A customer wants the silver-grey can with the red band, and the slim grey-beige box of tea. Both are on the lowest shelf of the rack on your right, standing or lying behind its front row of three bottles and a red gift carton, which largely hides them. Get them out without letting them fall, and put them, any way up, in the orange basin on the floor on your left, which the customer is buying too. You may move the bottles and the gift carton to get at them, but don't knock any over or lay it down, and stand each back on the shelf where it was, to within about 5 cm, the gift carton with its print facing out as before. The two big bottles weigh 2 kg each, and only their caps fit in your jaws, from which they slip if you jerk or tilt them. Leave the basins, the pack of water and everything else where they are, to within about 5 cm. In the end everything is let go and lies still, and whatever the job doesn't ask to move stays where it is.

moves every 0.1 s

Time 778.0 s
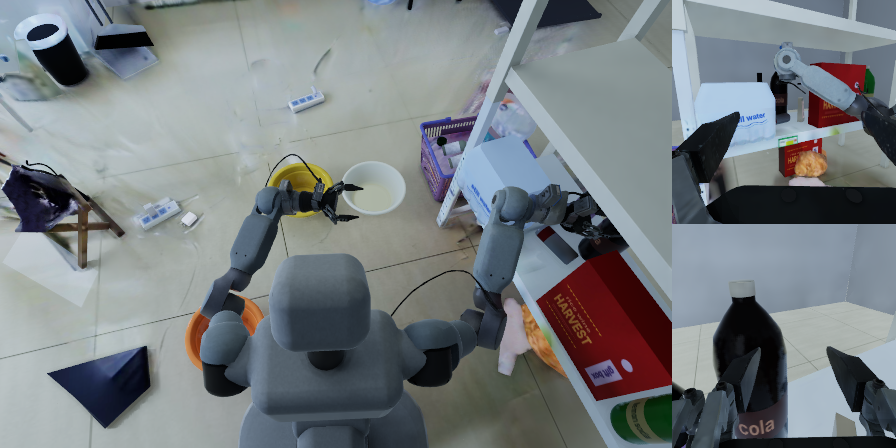C560 R693745385596513477477501403061e593784331 L519758415596479482481499402101e416788346

R496526476505519512500
R492537483508519516500
R490541487509519518500e448473567
R489542488509520518500e456459564
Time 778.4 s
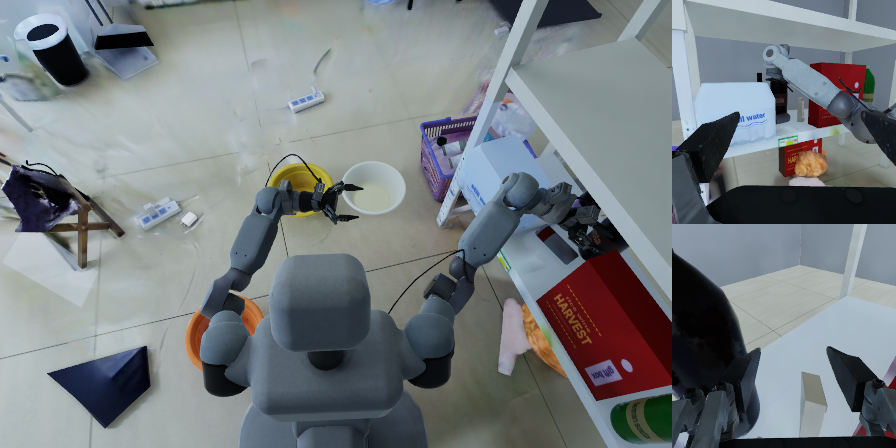C560 R690758376581534453450502414061e573778355 L519758415596479482481499402101e416788346

R488542497512518519500
R487541505514515518500
R488533507513513515500
R488531507511511514500e494444529
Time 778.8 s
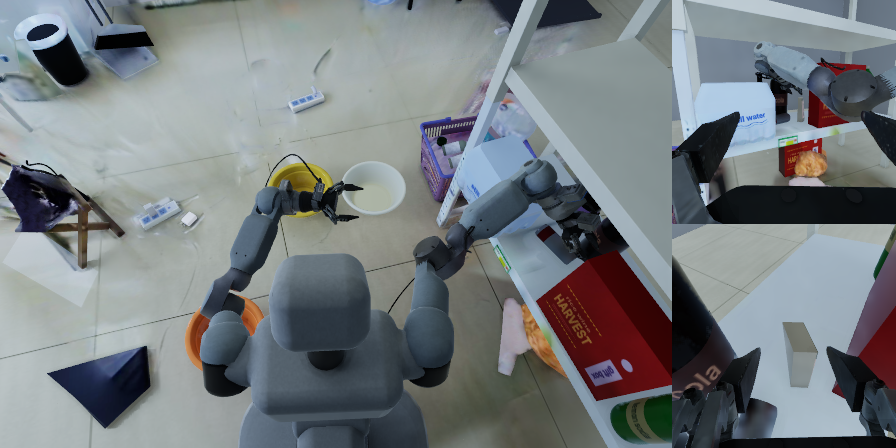C560 R685772376560559445431503427061e566758373 L519758415596479482481499402101e416788346

R490525506509509512500e499453520
R491522508509507510500
R494513504505505506500
R497507501503504504500e502478506
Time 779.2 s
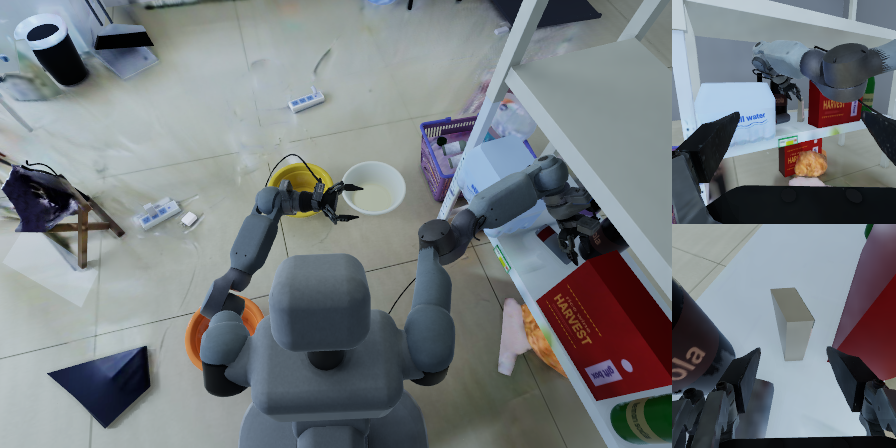C560 R683779377548570446425501434061e567746378 L519758415596479482481499402101e416788346

R498504501502502502500e500484505
R498503502
hold
hold
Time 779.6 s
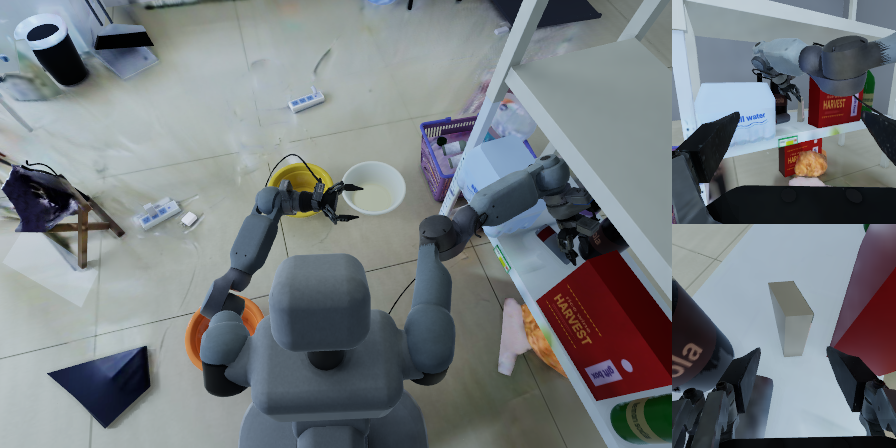C560 R682780378546571447424501435061e566742379 L519758415596479482481499402101e416788346

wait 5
R505502496
R509505491
R514508484
R516510481e507492500
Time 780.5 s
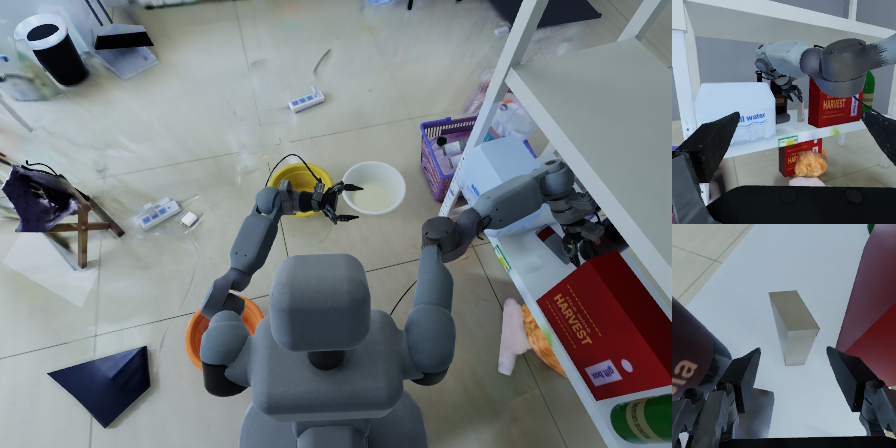C560 R687781374547570447424501435061e568743378 L519758415596479482481499402101e416788346

R516509481e507488501
R513511485
R511508487
R508505489
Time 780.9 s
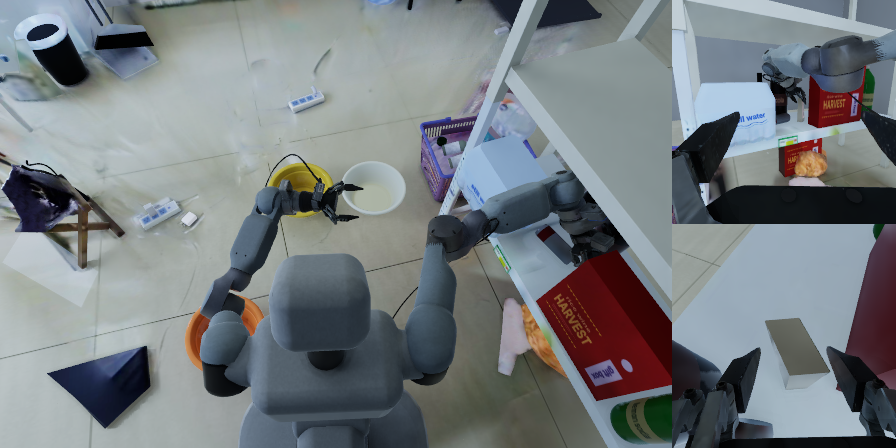C560 R692784368546571447424502435061e571741378 L519758415596479482481499402101e416788346

R503503496500500501460e502493501
R501502498500500501460e501492502
R500501501501500501460
R500501500500500500470
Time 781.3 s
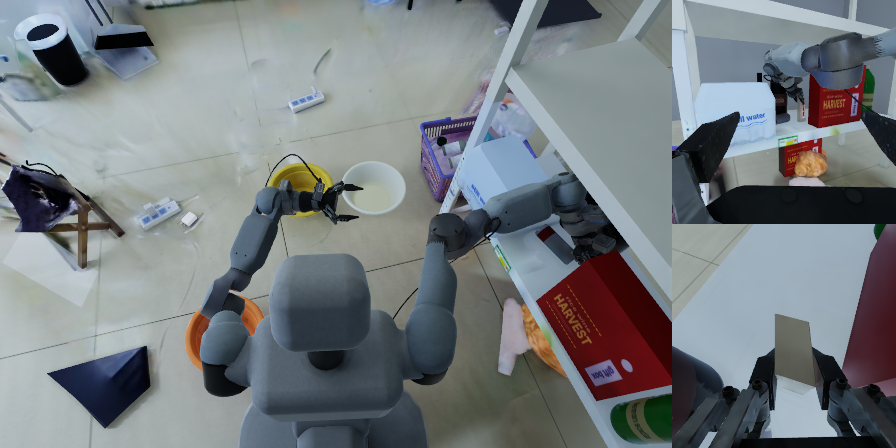C560 R692785367546571447424501435028e571739378 L519758415596479482481499402101e416788346

R500501500500500500474
R500500500500500500474
R500500500500500500474
R500494500
R500487500
R501484500
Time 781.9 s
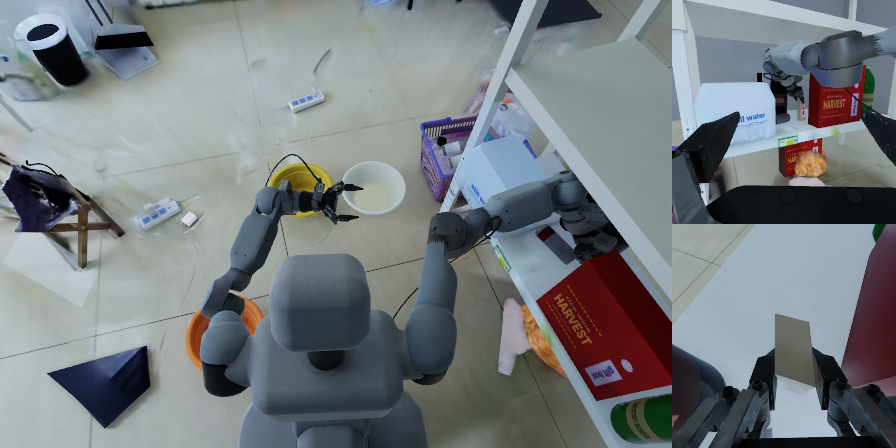C560 R692783367546572447424501435028e571738378 L519758415596479482481499402101e416788346

R501485499
R501491499e499487503
R501496499e499489502
R498501502
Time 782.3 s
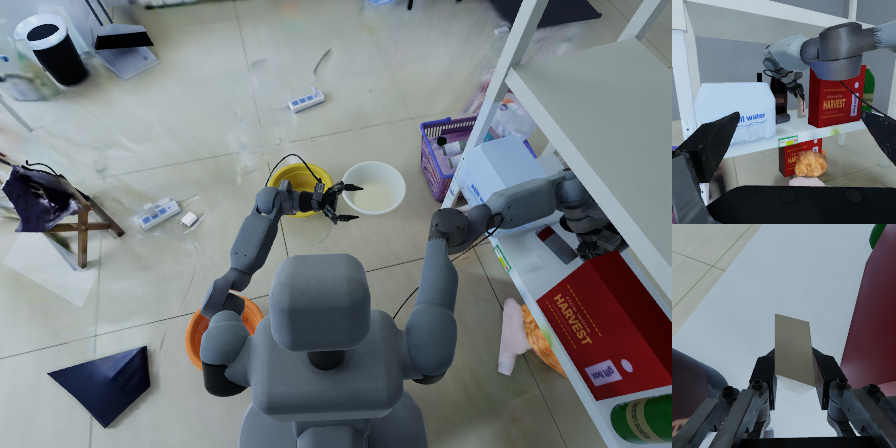C560 R692780367546571447424501435028e571734379 L519758415596479482481499402101e416788346

hold
hold
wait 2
R503492500498497495490
R506484501496493490490
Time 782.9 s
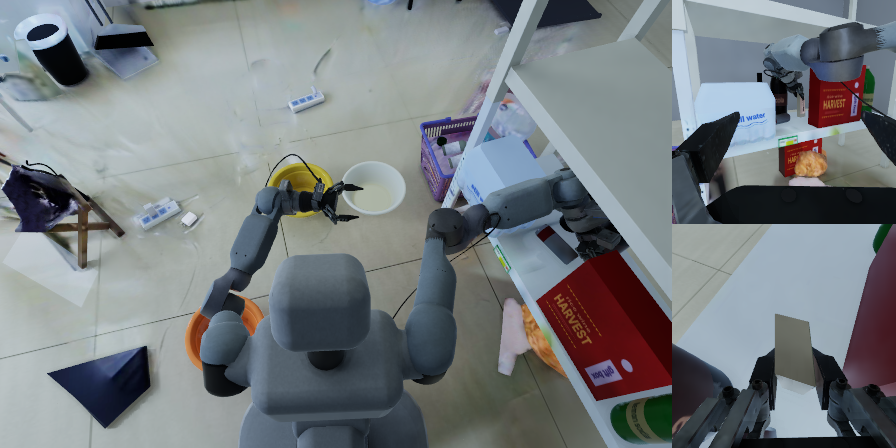C560 R693778368551568448426504432028e568736379 L519758415596479482481499402101e415787346

R507480501494492487490 Le487491504
R508477498494492486490 Le483489505
R510471499492491484490 L501502500
R512467500490491483490
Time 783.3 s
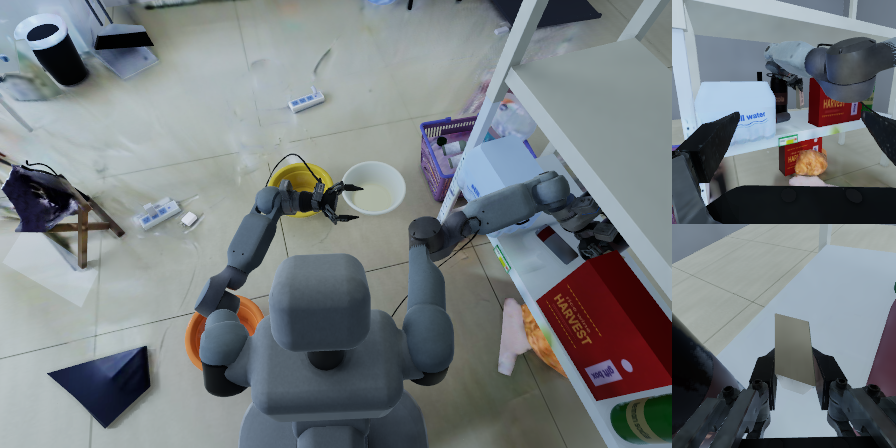C560 R697767369571550450438511422028e559747379 L519758415596479482481500402101e412785347

R514464502488490482490
R514461503486489481490 Le485489505
R512460504484488481490 Le483488505
R510461505483488482490 L500503500
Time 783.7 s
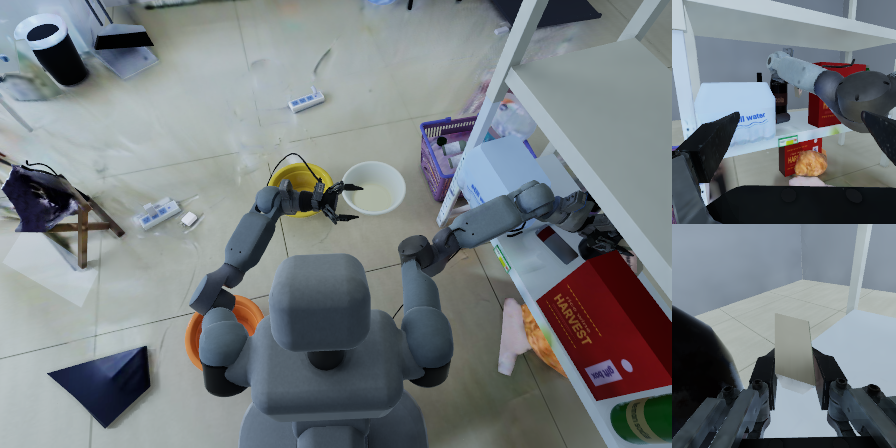C560 R703751372589519458456507411028e555764372 L519757415596479481481500402101e409783348

R505463506481487483490e505555463
R501465507480486483490e509558455
R495468506479486484490 Le490491504
R489471506479486486490 Le489490504
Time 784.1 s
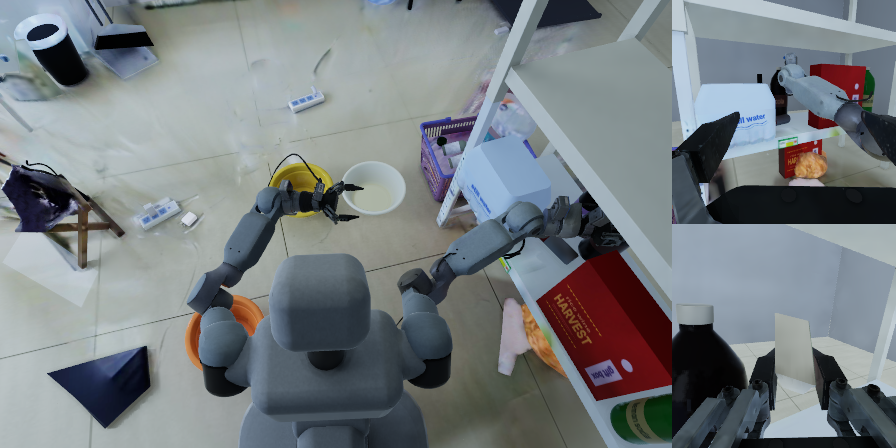C560 R703738376597488477476488404028e556785355 L519758415596478482481499402101e408782349

R482477507480485487490
R477483507480484489490e508543434
R470488507482484491490e508539428
R465488507483483492490
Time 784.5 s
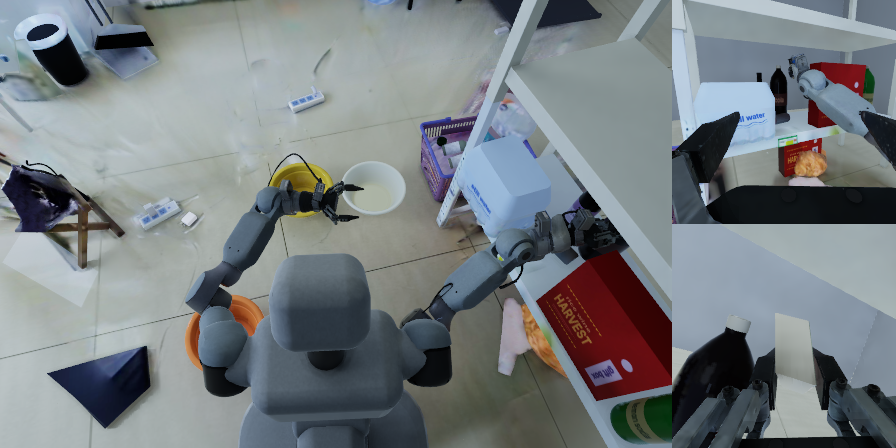C560 R693733381596473507496463407028e558801329 L519758415596479482481499402101e407781349

R459495508484480495490 Le492492503
R456500506486479498490 Le491491504
R451504505487478501490
R448506503488478503490e506505427
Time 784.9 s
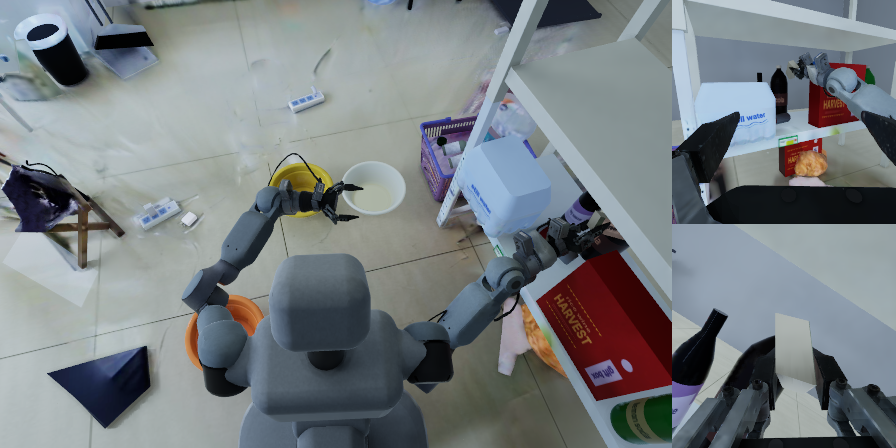C560 R674736386588479543526445420028e557807303 L519758415596479482481499402101e405779350

R447511500489477504490e507499426
R445514501488476505490
R445518498489476508490 L503504499502499501500
R445520497491477509490 L506510499503497502500e493497499
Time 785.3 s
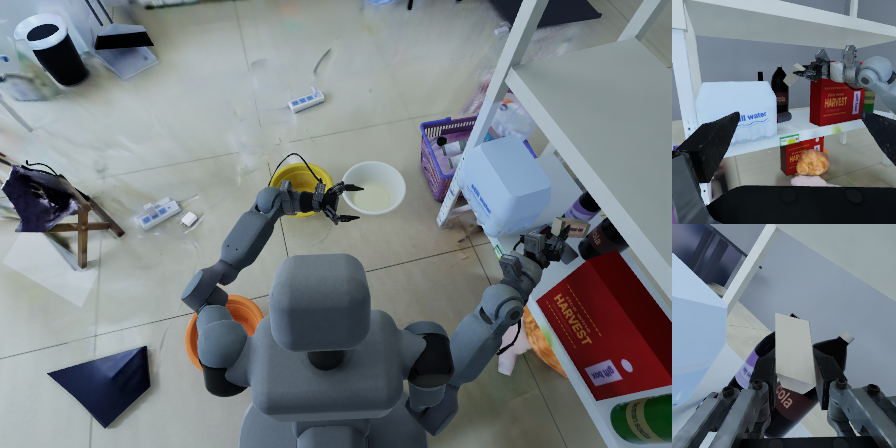C560 R651745388567497574558440445028e558805277 L520759415596480483483501402101e404779349

R446523496491478511490 L513520496505495504495e492501494
R445526497491478512490e506483452 L517529493506494506495
R446528498492479512490e507481455 L523538489508493507491
R445533500491479513490 L527544488510491508494
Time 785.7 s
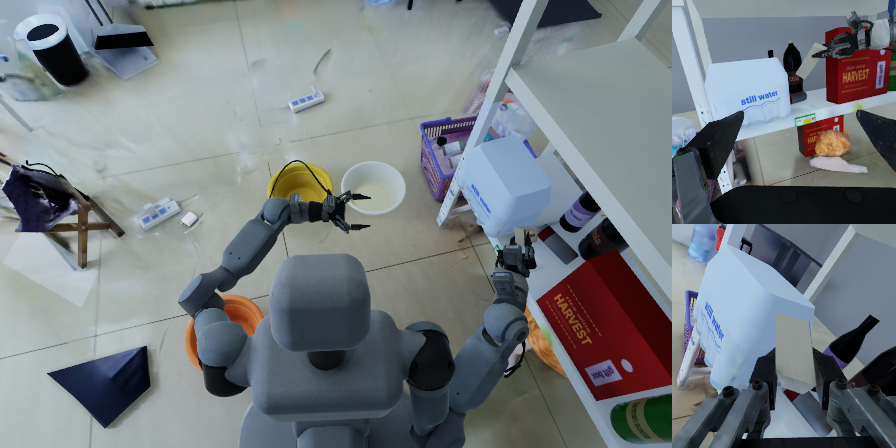C560 R626757388537517591583449476028e559799261 L528772414599491493494512401094e402781346

R443533504493480514490 L530546486510491508491
R443532507494481514490 L529547485511491508494
R441533512494480515490e516484477 L527544486510492507495e507518481
R442534515494481515490e524482479 L526540485509493507500e509518482
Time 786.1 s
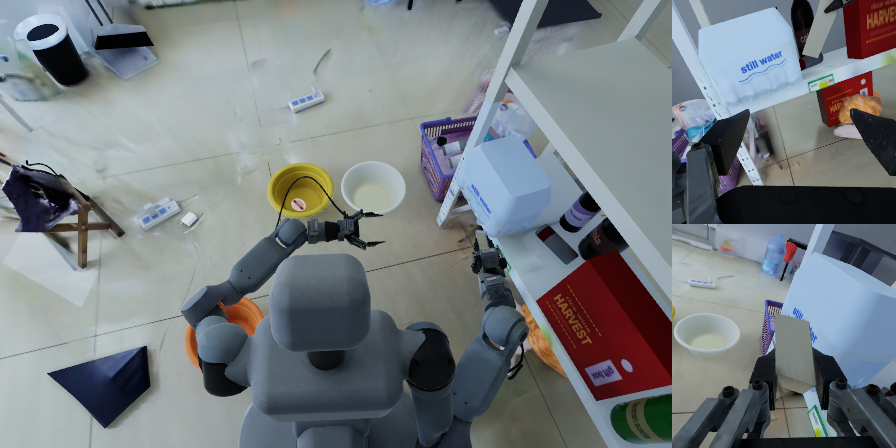C560 R601769392504529596594468506028e562795254 L539792410600504507505528404086e403787339

R445537515493482514490 L523533489508493505500
R445535516494483514490 L520529489507494504500
R450530516495485512490e523493501 L516524490505496504500
R453526515495486512490e527491501 L513518491503497503500
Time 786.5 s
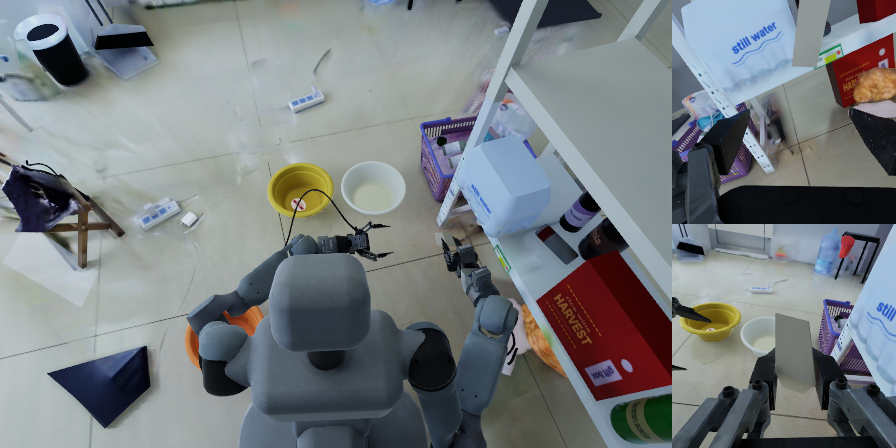C560 R579781399475534591594487531028e570792253 L546803407598509516511538408086e406791334

R460526512495489509490 L509512495503498502500
R466523511496491508490 L507510494502499501500
R471517510497492507490e517497507 L504504497
R475514508498493506490e519495505 L502502497
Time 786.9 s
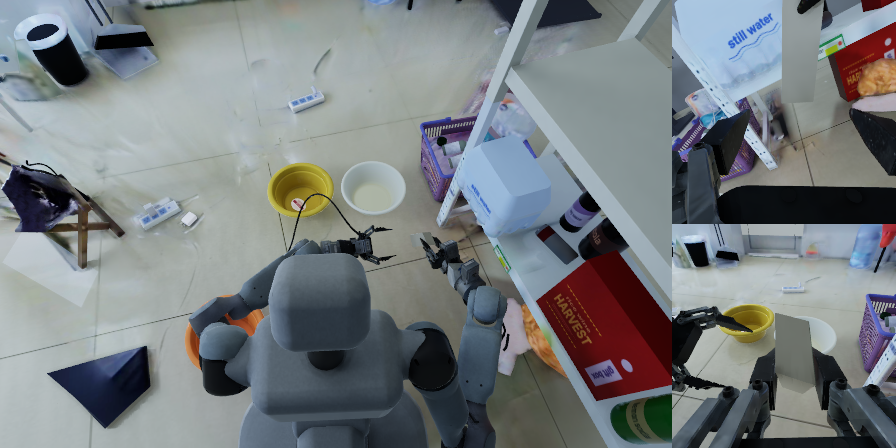C560 R566788403460534585590499543028e576791256 L548806406598510518512541410086e407792333

R487510504498496503490 L501500498
R496505501 L501500498
L501500498
L501501498
hold
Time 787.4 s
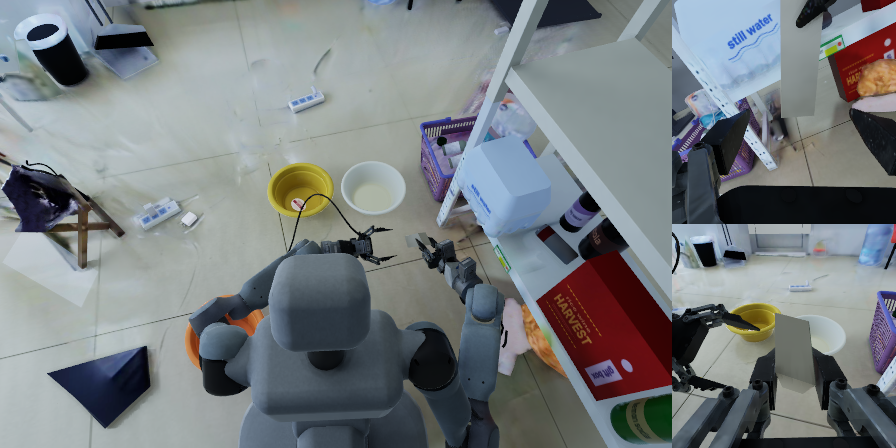C560 R564790404458535584589501545028e578791256 L548806406598510518512541410086e407792333

hold
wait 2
L507500501
L514501503500499499500
L523503505500497498500
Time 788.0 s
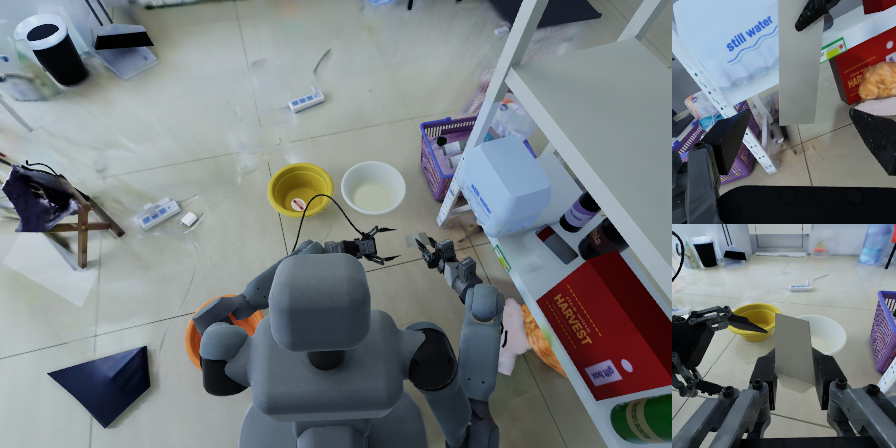C560 R564790404457535583589501545028e578791256 L552806407598509519514541410086e410793334

L527505506500496498500
L527506503500497499500
L524506505500498499500
L516505505
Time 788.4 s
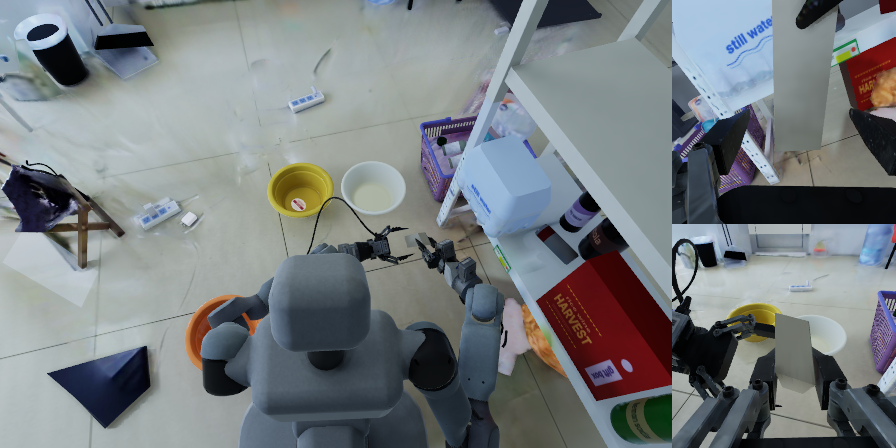C560 R564790404457535583589501545028e578791256 L563807408597506523519540410086e419796335

L510504504500499500500
L504502504501499500460
L502501501501499500460e498497505
L499501501500499500460e497497504
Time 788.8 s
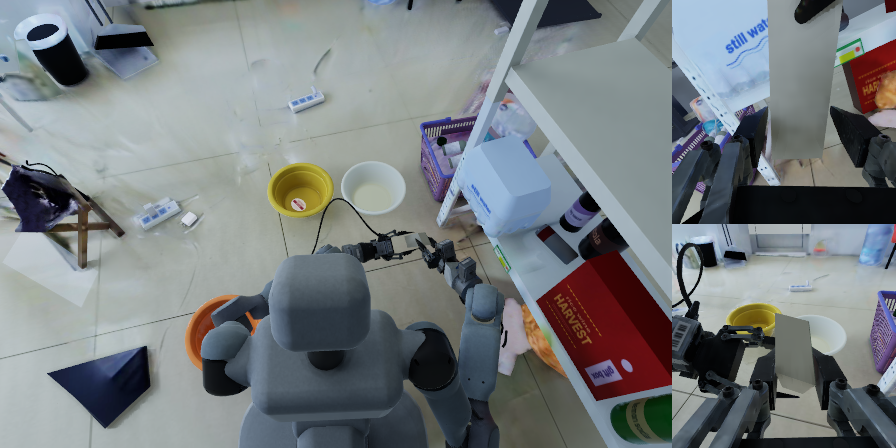C560 R564790404457535583589501545028e578791256 L565807408597505524520541411050e421796336

L498501501500500501460
L499500501500501501460
L499500501500501500460
L499500501500500500460
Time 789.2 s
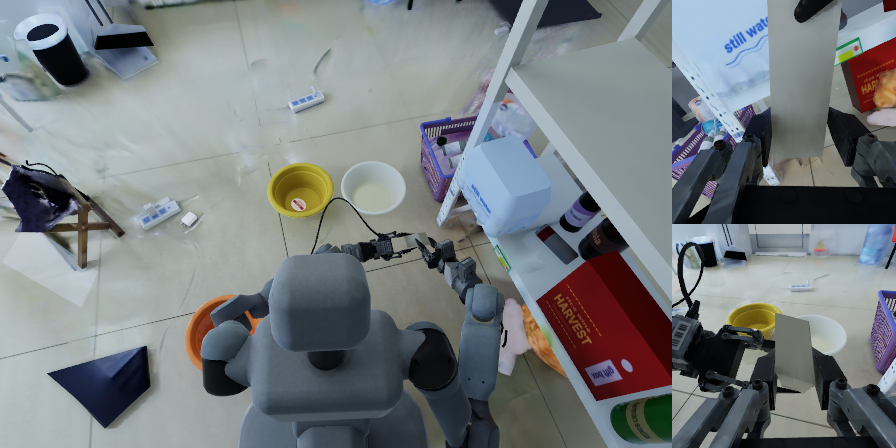C560 R563790404457535583589502545028e578791256 L565807408597505524519541411044e420795336

hold
hold
hold
hold
R501500500500500500537
